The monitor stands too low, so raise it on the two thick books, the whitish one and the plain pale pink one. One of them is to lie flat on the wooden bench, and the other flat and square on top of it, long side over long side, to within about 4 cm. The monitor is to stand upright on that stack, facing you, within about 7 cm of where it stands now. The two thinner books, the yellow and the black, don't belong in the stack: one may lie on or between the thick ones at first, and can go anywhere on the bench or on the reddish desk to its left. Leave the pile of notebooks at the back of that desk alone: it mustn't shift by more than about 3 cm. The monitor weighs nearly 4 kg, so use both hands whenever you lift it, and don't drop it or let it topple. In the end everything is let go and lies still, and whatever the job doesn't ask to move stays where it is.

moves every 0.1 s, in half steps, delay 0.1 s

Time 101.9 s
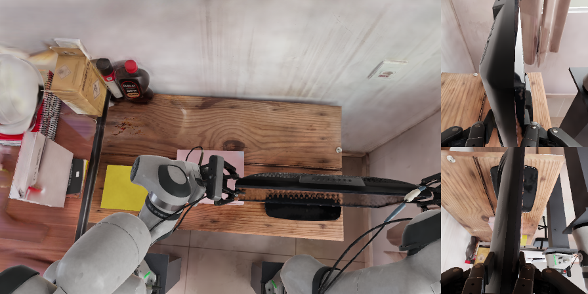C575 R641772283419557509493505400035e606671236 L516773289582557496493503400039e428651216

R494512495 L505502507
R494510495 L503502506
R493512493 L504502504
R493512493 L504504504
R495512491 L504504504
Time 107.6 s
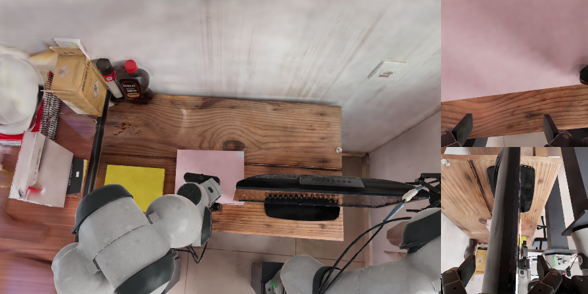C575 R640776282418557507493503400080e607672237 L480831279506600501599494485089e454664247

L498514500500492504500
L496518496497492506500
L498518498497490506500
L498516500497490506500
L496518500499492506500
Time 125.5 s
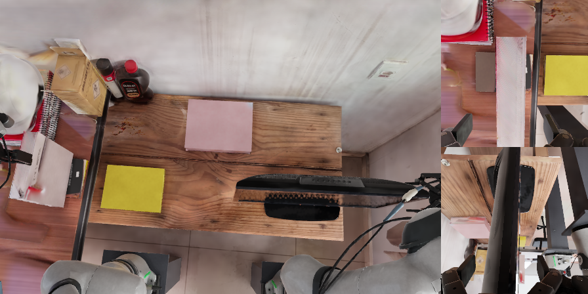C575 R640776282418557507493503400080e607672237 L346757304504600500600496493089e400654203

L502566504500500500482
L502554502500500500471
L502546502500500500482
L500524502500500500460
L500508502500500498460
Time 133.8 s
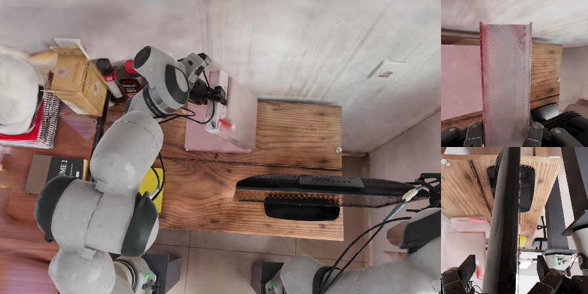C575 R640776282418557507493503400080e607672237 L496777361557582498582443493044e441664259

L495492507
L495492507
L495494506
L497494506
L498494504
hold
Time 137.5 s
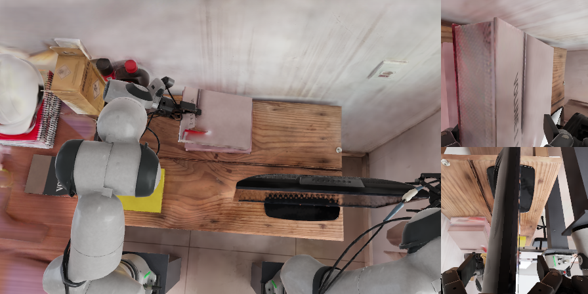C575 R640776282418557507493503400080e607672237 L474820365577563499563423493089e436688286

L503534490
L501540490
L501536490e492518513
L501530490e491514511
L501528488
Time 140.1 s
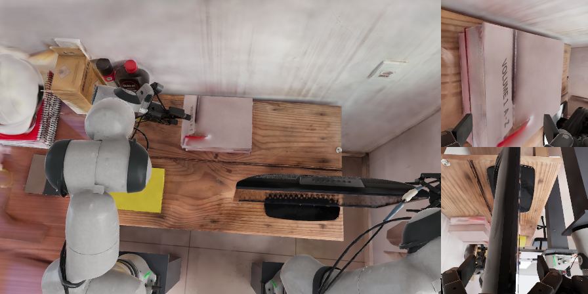C575 R640776282418557507493503400080e607672237 L463820360577563498563423491088e431686285

L498452433530522505494
L496454431530522503500
L496454431530522503500
L498456427530522503500
L509460424530524503500
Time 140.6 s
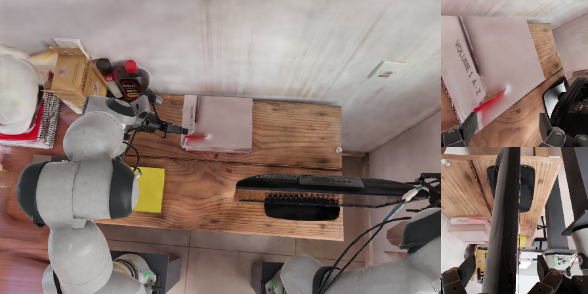C575 R640776282418557507493503400080e607672237 L463804344576565500559431458080e428668269

L514462427530524503500
L519470436526522503500
L525474438524520503500
L517484458518514502500
L519484458518514500500
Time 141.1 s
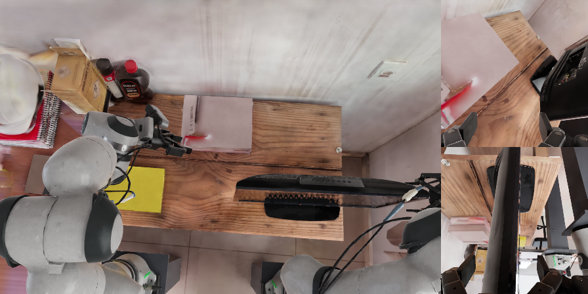C575 R640776282418557507493503400080e607672237 L469794327576566500547445431080e425657252

L528482453522518499500
L527486457518514500500
L525486459518514500500
L531482455520518498500
L529486459516514500500
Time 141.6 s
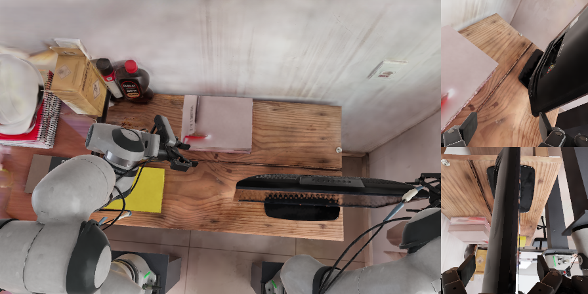C575 R640776282418557507493503400080e607672237 L477788316577564499534458416080e423653240

L529486459518514500500
L533486457522518499500
L531488461518514498500
L531488461518512498500
L537484460521518496500
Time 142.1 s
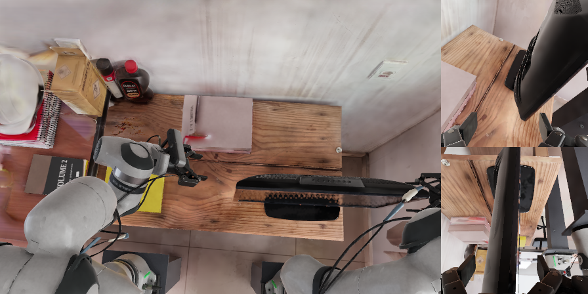C575 R640776282418557507493503400080e607672237 L486782305578563499520473406080e420651229

L533490461517514496500
L532490465516512498500
L534490468519514496500
L538490466519514496500
L516498484510506499500
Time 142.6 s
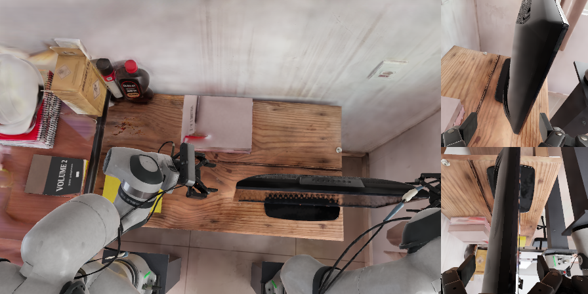C575 R640776282418557507493503400080e607672237 L496777296580559497504489401080e417650222

L513502489508504501500
L519500490508506499500
L523500489508506499500
L515504494506506499500
L511504495506504499500
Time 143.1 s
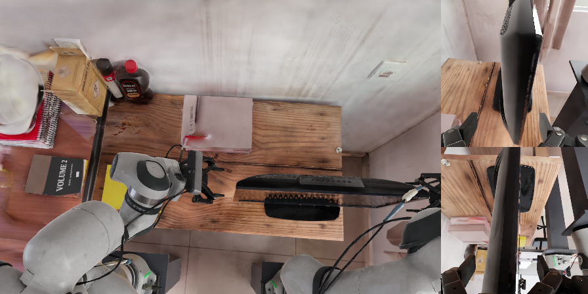C575 R640776282418557507493503400080e607672237 L501776292581558496498497400080e417650220

L513504495504502500500
L513506495504502500500
L513504495504504500500
L508504497504504498500
L504506498
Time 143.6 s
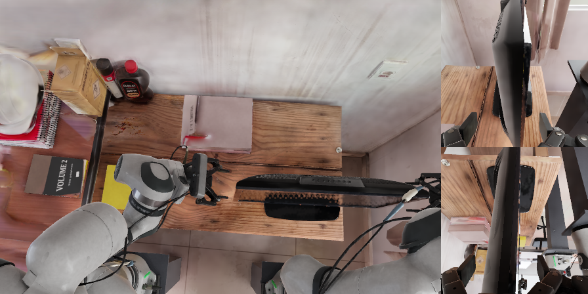C575 R640776282418557507493503400080e607672237 L505775291582557496494502400080e418650220

L500508500
L500508502
L500508502
L500508502e510500499
L498506500e508500497
hold
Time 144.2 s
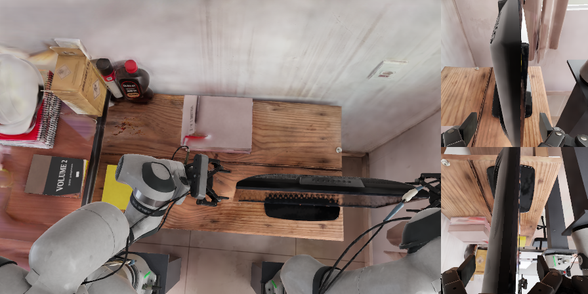C575 R640776282418557507493503400080e607672237 L505775291582557496493502400080e418650220

hold
hold
hold
hold
R504500504500498500486 L516502500500498502487
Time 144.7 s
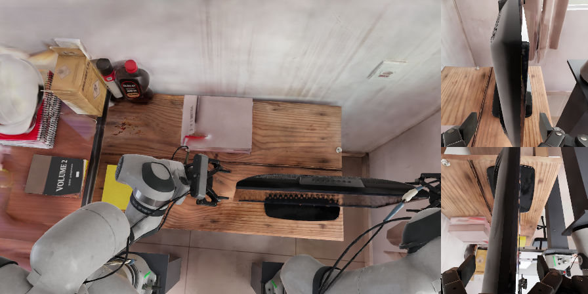C575 R640776282418557507493503400080e607672237 L505776291582557496493502400080e419650220

R507500507500498500486 L532500498500498502487
R507500507500498500489 L544500499500500500490
L540502501
L536502502
L540500499
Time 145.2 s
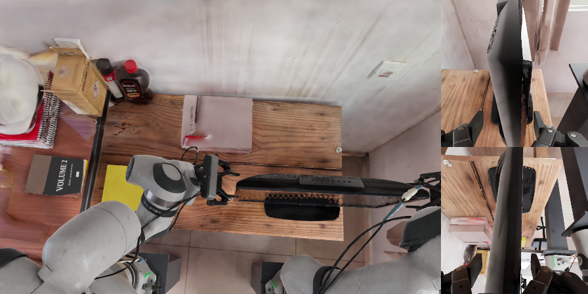C575 R641776284419558507494503400066e607672238 L513776290582557496493502400067e422650223

R500500500500500500460 L526500499502498500460
R500500500500500500460 L508502501500498502460
R500500500500500500460 L498500502500500500460
R500500500500500500460 L500498500500500500460
R500500500500500500460 L499498506500498500460
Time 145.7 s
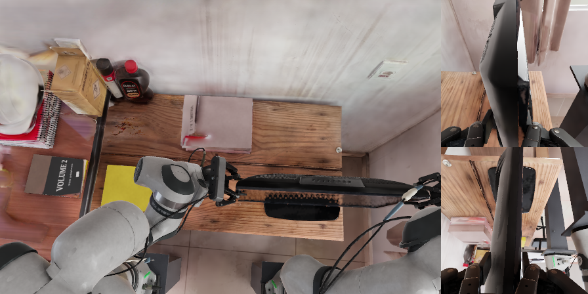C575 R641776283418558506494503400040e607672238 L517776289582558496493502400042e424651224

R500500502502500500464 L499498508500498500460
R500500502502500500464 L499498508500498500460
R500500502502500500464 L499498508500498500460
L499498508
L499498508
L499498508
L499498508
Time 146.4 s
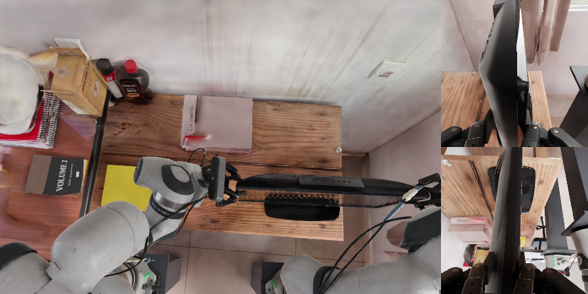C575 R641776283418557507494503400036e607672238 L517776289582558496493502400041e424651224

R500496502 L499492508
R500492502 L499488508
R500484502 L499480506
R500476500 L499472506
R500462500 L500460504
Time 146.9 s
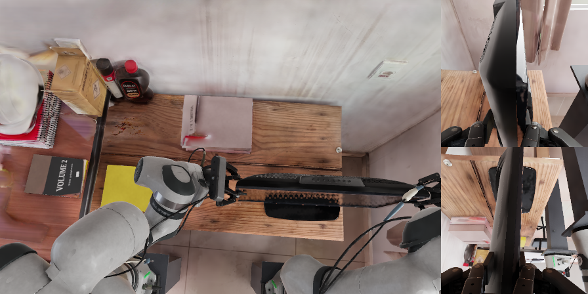C575 R641776284418557507494503400036e607672238 L517776289581559496494502400041e423650223

R500452496 L502450504
R503438492 L504442502
R503436492 L506438501
R503434492 L504436500
R503432490 L504434498
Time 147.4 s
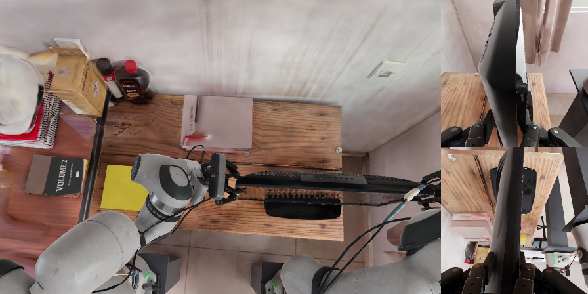C575 R641768284419558507494504400036e605670236 L516768290581559496494502400040e419650217

R503430490 L504432498
R503430490 L504432498
R501432490 L504432500
R501432490 L504434500
R501436490 L504436500
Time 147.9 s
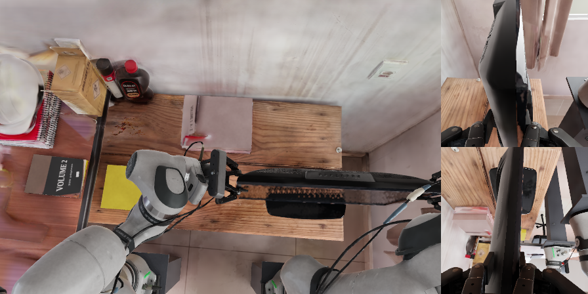C575 R641756284419558507494504400036e602667234 L516756289581559497494502400040e412651208

R501438490 L504438500
R501446492 L502444500
R501448492 L502448500
R501454492 L504454502
R501456490 L504456502
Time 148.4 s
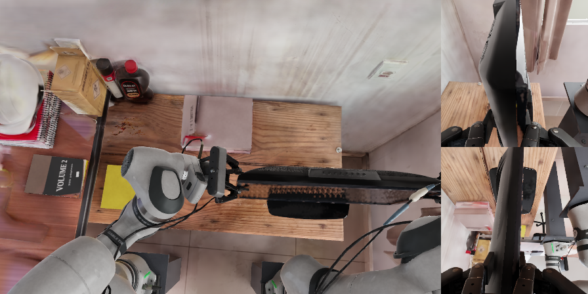C575 R641748284419558507494504400036e600665233 L516748289581559497494502400040e408653202

R501462490 L504462502
R501466492 L502464500
R501472494 L504470502
R501474494 L504474502
R501476494 L504476502
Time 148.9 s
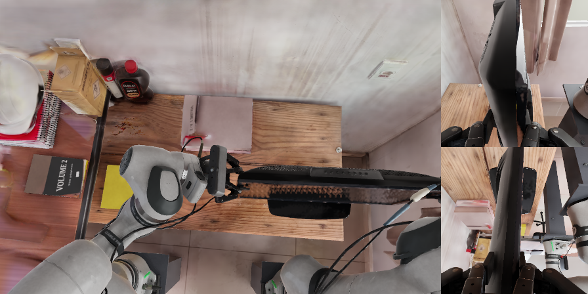C575 R641745283419558507494504400036e600665232 L516745289581559496494502400040e407653200

R501476492 L504476502
R501476492 L504476502
R501478492 L504478502
R499484494 L502486500
R498494498 L500494502
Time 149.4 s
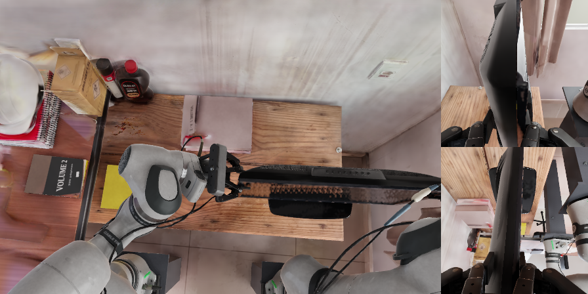C575 R642742283419558507494504400036e599664232 L517742289581558496494502400040e407654199

hold
hold
hold
hold
hold
hold
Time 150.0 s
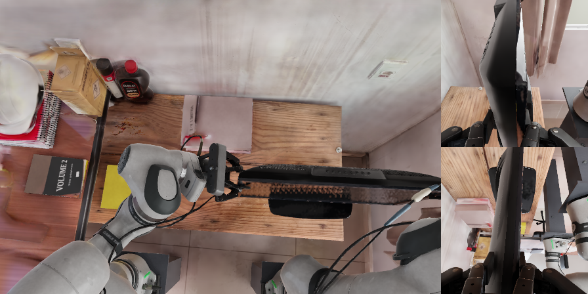C575 R641742283418557507494503400036e599664232 L517742289582558496494502400040e407654199

hold
R494500503 L496500504
R489500507 L491500509
R478500516 L482500518
R473498523 L475500523
R464498532 L468500533
R460500536 L464500536
R453500541 L455500543502502500490
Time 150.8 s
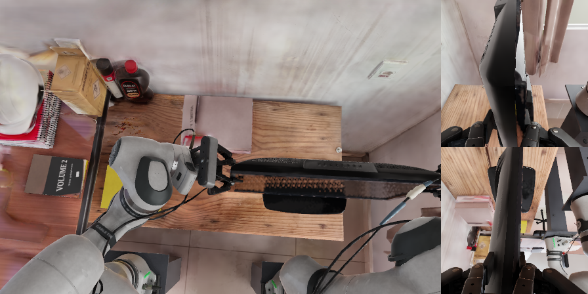C575 R635742288418557506494503400036e596663232 L511741295582557497494502400040e407653200

R449500544 L450500547
R446498548 L448498550
R446500550 L450500549
R471500529 L473500527
R471500527 L473500527
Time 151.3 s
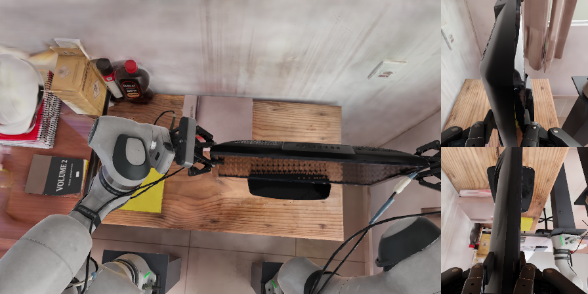C575 R622741300418557506495503400036e590660233 L498741307582557497494504400040e409652205

R464498534 L466500532
R466498532 L468500531
R461500538504502498490 L464500534
R464500532 L466500530
R469498529 L473500525
